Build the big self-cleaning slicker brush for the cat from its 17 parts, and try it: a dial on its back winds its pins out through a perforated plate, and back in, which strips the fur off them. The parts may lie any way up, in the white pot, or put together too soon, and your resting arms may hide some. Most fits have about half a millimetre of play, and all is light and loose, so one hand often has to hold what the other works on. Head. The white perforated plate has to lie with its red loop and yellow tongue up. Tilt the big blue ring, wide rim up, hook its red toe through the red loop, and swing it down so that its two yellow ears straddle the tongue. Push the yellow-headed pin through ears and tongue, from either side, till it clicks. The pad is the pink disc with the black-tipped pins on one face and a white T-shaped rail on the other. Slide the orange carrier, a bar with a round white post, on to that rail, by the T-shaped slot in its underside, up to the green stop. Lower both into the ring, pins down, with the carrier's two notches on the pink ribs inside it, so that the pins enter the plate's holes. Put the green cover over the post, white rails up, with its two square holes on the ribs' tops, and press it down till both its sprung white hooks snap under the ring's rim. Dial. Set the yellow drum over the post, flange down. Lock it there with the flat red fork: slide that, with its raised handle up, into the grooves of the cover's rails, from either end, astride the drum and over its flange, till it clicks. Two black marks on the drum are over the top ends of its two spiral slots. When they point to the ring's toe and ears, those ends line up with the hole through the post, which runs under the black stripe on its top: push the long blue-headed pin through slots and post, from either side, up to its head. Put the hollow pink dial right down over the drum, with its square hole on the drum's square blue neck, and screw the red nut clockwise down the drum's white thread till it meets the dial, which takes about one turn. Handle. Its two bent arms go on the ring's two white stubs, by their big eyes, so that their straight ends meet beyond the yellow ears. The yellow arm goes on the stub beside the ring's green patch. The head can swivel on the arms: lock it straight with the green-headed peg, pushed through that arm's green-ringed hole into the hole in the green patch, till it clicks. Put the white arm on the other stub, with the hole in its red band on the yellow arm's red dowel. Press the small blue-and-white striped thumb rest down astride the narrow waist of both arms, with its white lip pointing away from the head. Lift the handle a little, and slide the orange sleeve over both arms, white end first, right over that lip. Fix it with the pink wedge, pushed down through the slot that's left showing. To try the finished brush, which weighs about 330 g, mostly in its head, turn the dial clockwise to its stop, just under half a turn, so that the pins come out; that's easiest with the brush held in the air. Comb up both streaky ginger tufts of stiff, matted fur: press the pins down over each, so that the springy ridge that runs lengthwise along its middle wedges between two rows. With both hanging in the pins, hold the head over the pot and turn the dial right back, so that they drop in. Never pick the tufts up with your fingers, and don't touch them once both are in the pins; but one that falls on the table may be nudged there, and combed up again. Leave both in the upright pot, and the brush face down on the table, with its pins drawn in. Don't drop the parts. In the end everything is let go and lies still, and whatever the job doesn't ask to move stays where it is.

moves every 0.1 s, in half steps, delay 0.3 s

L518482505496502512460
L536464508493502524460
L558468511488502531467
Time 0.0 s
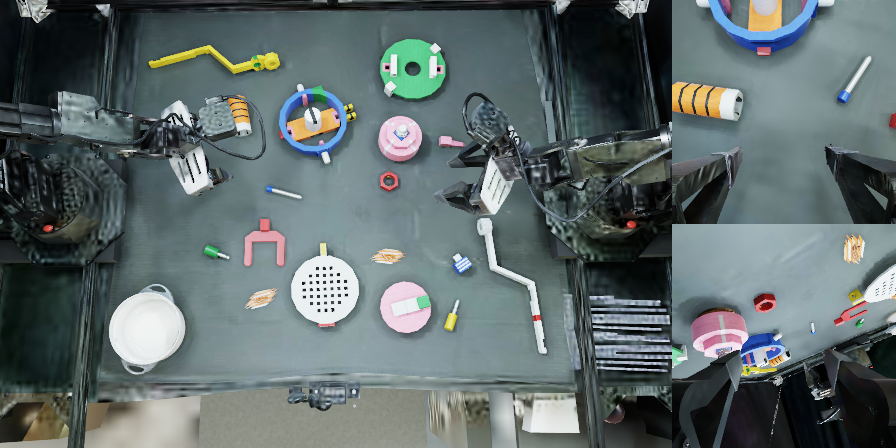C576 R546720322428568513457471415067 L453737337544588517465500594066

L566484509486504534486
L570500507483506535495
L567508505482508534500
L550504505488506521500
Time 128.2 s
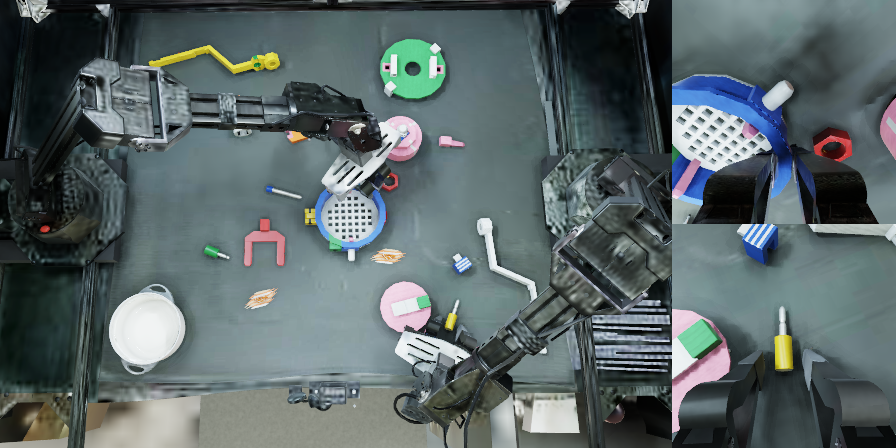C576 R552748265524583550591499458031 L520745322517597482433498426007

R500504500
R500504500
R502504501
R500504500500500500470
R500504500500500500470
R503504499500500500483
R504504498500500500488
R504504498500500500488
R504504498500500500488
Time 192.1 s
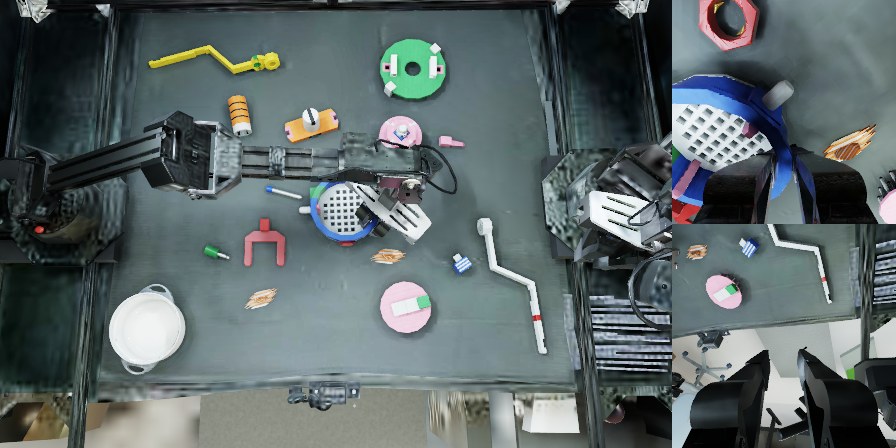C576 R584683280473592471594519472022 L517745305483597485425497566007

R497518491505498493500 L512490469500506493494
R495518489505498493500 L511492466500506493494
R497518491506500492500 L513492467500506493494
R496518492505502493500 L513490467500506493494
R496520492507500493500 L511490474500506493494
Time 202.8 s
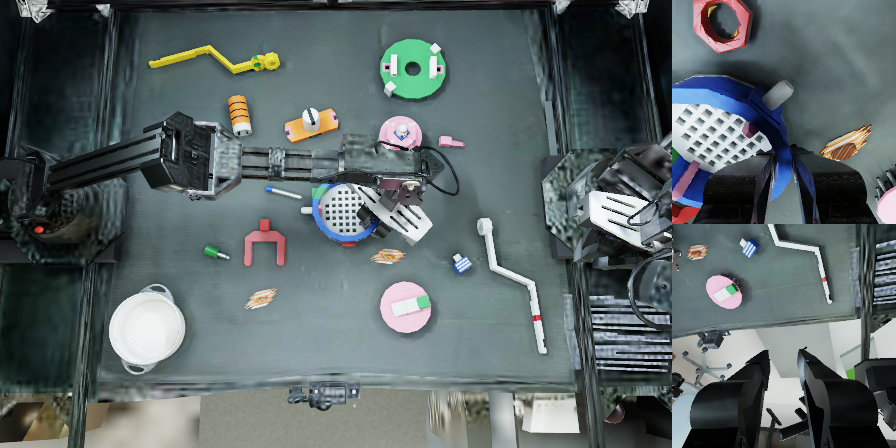C576 R584683280473592472594519472021 L518745305484598485425498567007

R495518489505500493500 L505484496
R497518491505500493500 L505484493
R497518491505500493500 L505484493
R495518489506500492500 L503484495
R495518489506500492500 L505484493
R495518489505500493500 L505484493
R496518492506500495500 L503484495
R496518492506500495500 L503484495
R496518492506500492500 L503484495
R497518491506500492500 L503484495
R497520491506500492500 L503482495
R497520491506500492500 L505484493
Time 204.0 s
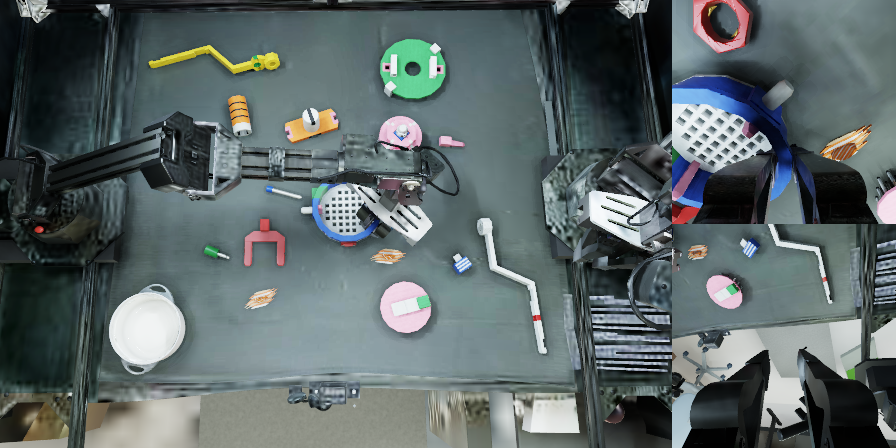C576 R584683280473592471594519472021 L518745305484598485425498567007

R496518492507500493500 L503484495
R497518491505500493500 L506482495
R497520491506500492500 L505484493
R494518491505500493500 L503484495
R495518489505500493500 L505484493
R495518489506500492500 L503484495
R496520492507500493500 L505482493
R496518492506500495500 L505484493
R497518491505500493500 L503484495
R497518491506500492500 L505484493
R497518491506500492500 L503484495
R497518491506500492500 L506484495
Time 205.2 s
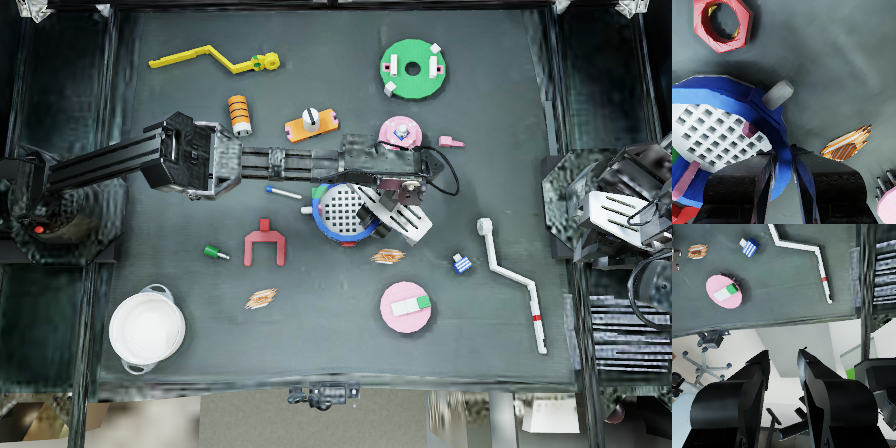C576 R584683280473592471594519472021 L518745305484598485425498567007

R497518491505500493500 L503484495501500498514
R495518489505500493500 L503484495501500498514
R495520489505500493500 L506484495501502496511
R494518491506500495500 L507482493
R496518492507500493500 L508480491
R496520492506500492500 L507478493
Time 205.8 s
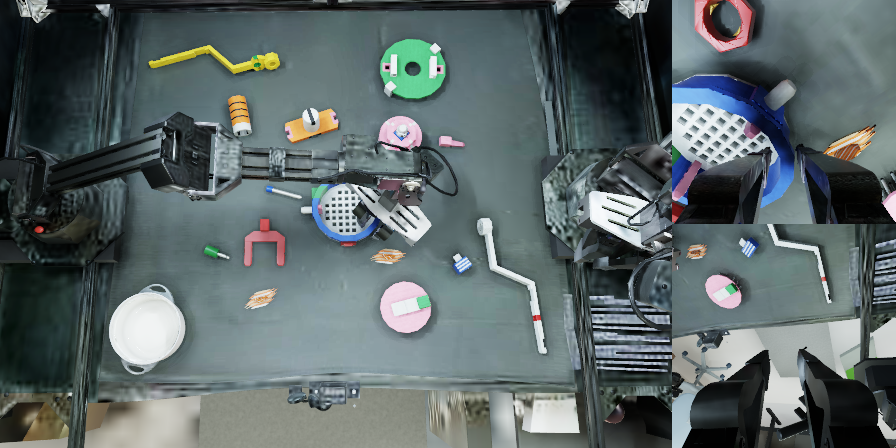C576 R584683280473592471594519472021 L517746305483597485426497567019

R497520491506500492500 L508478491
R497518491506500492500 L507478493
R497520491506500492500 L506478492
R497518491505500493500 L507476493
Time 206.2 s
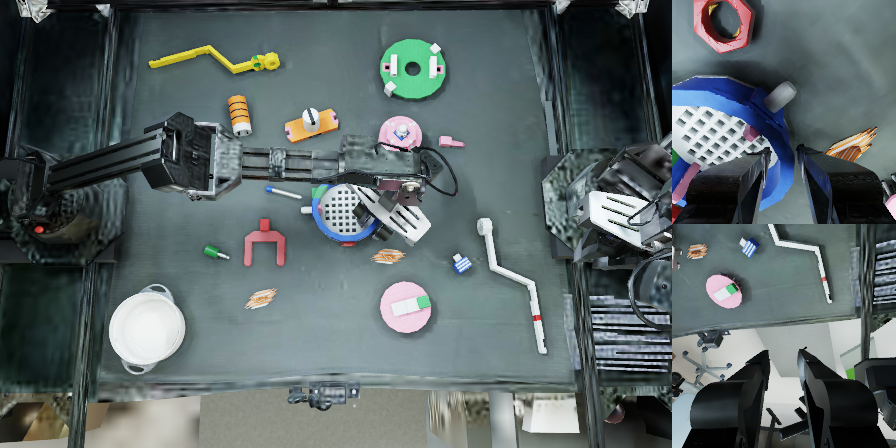C576 R584683280473592471594519472021 L517746305483597486426497567019

R496518492506500495500 L507476493
R497520491507500493500 L509474494
R497518491506500492500 L509474494
R497518491506500492500 L510474492
R497518491506500492500 L510474492
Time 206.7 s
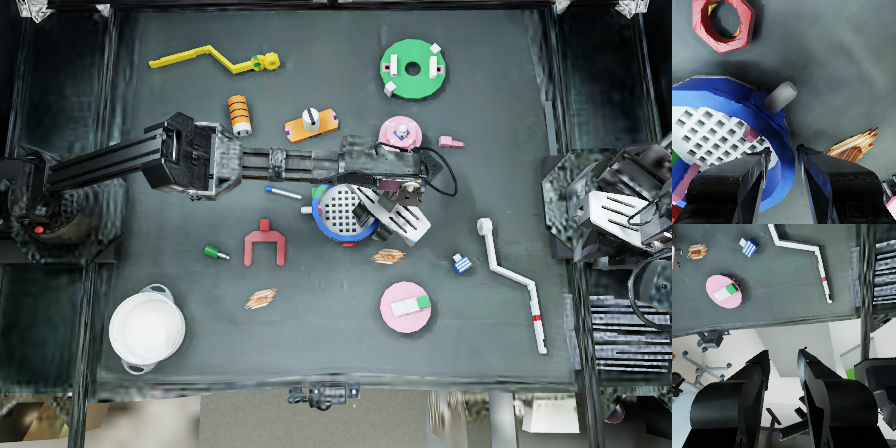C576 R584683280473592471594519472021 L517747305483597486426497567019

R497518491505500493500 L510474492
R495518489505500493500 L509472494
R495518489505500493500 L508474491
R497518491506498492500 L509476494
R495518489505500493500 L510474492
R495518489505500493500 L509474494
R494518491506500495500 L509474494
R496518492507500493500 L509474494
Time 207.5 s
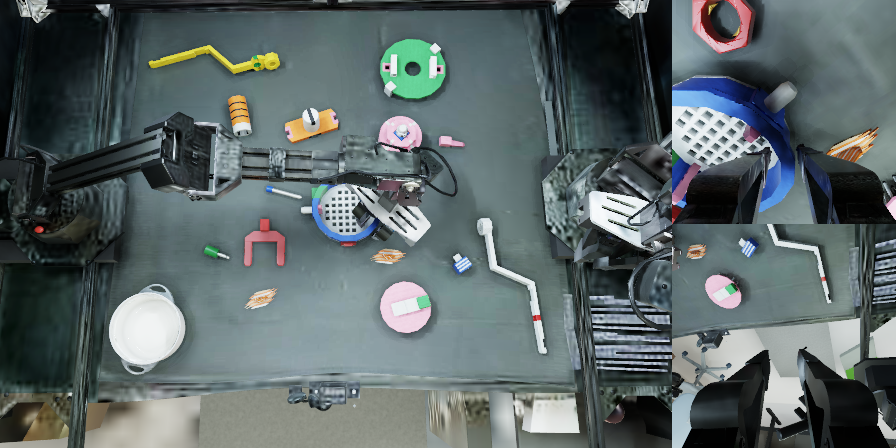C576 R584683280473592471594518472021 L517747305483597486426497567019

R496520492507500493500 L508474491
R497520491506500492500 L509476494
R497520491506500492500 L512474494
R497518491506500492500 L510474492
R495518489506500492500 L510474492
R497520491506500492500 L510474492502502494500
R495520489505500493500 L510474492
R495518489506500495500 L510474490
R494518491506500495500 L511476491499500494500
R496518492506500492500 L511476491500500493500
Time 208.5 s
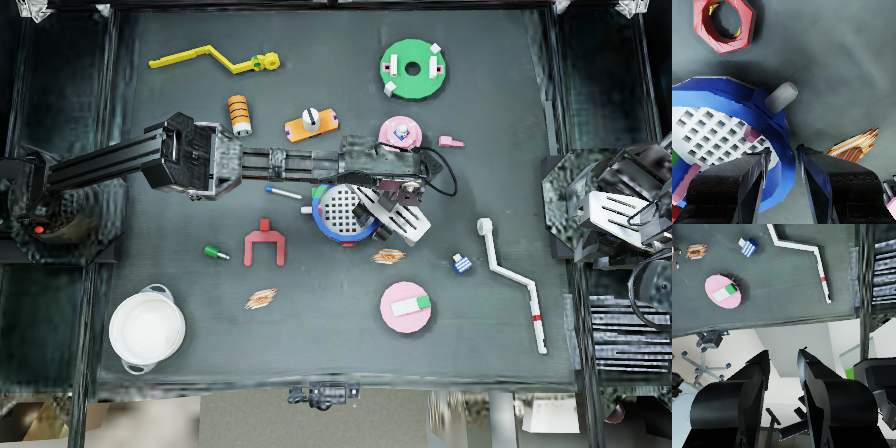C576 R584683280473592471594518472021 L517747306482597486426496567019

R497518491506500492500 L513476492500500493500
R498518489506500492500 L511476491500500493500
R497520491506500492500 L511474491499500494500
R495518489505500493500 L511476491499502494500
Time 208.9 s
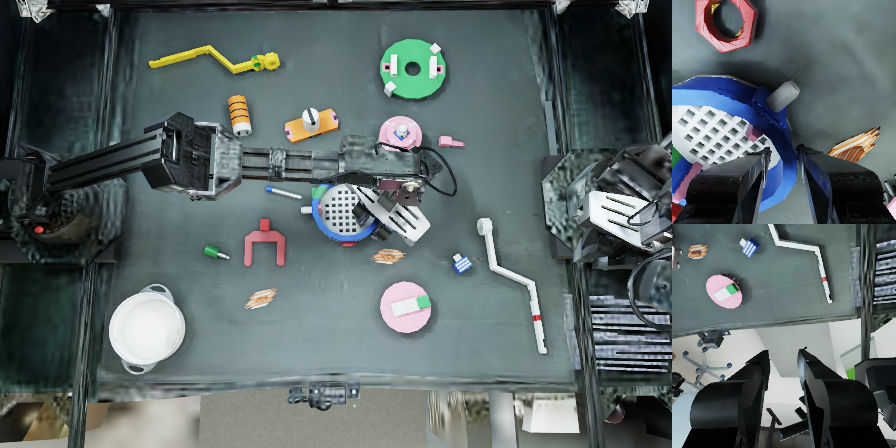C576 R584683280473592471594518472021 L517746306483597486426496567019

R496520492507500493500 L515442493500500493540
R497518491506500495500 L518412498500498493540
R495518489505500493500 L517412514504484488534
R498518489506500492500 L516428533507470483515
R497518491505498493500 L511444544510462478505
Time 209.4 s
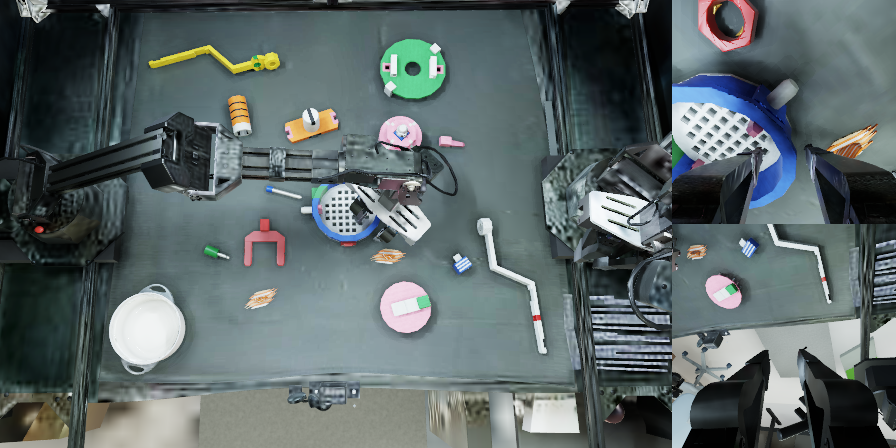C576 R584683280473592472594519472021 L517742306482597486426496567052

R497518491506500492500 L508448549511460476500
R495518489506500492500 L500458546510462478500
R496520492506500495500 L495460543509462477500
R497520491505500493500 L488462545509462477500
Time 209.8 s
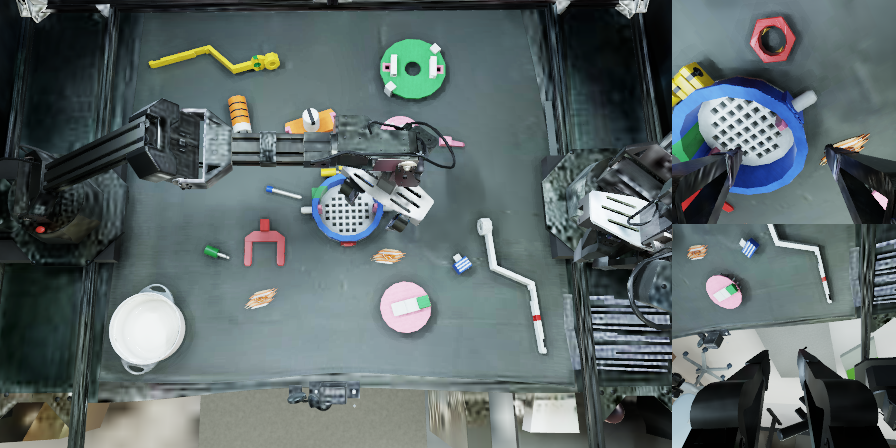C576 R584683280473592471594518472021 L517738313490599488414498550066

R495518489506500492500 L485462546509462477500
R497520491506500492500 L477466547509462477500
R496518492507500493500 L474466545509462477500
R496518492507500493500 L485466526505476482500
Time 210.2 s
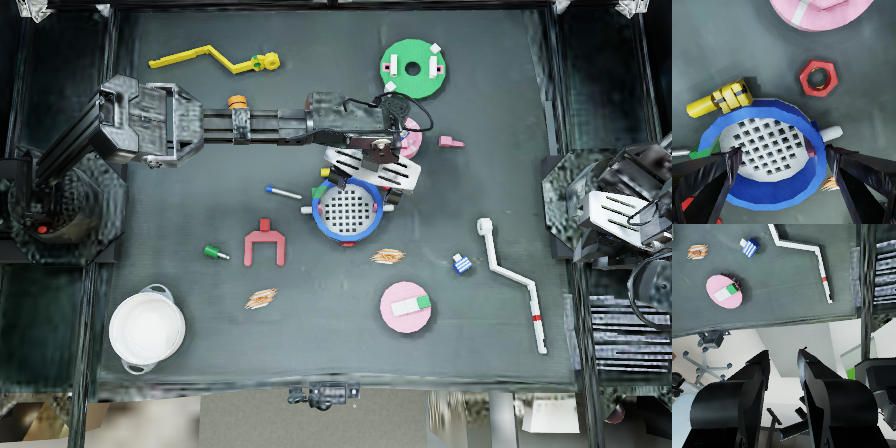C576 R584683280473592471594519472021 L514737322501600492404504528066

R497518491506500492500 L486470520506480485500
R497518491506500492500 L484474516505482486500
R497518491505500493500 L484472516506482485500
R497518491505498493500 L490472518503484485500
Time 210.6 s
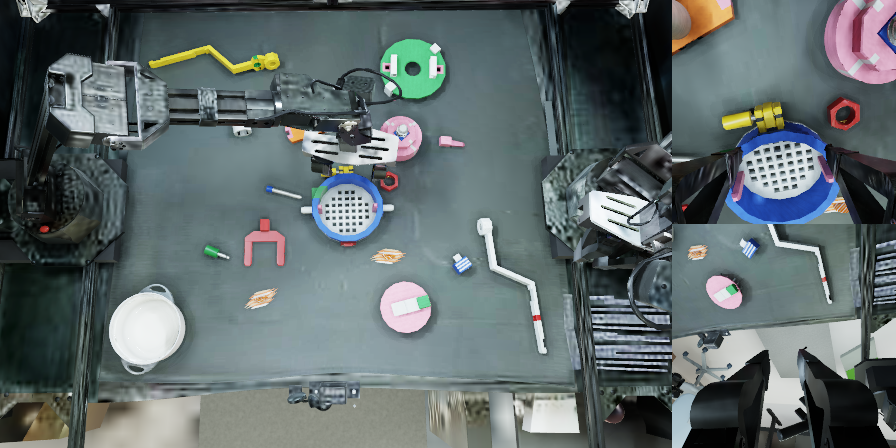C576 R584683280473592471594519472021 L509737328510599496401510510066

R495518489505500493500 L498472511504490488500
R497520491506500492500 L501480503502494489500
R496520492506500492500 L504484501503496492500
R494518491506500495500 L504486501503496492500
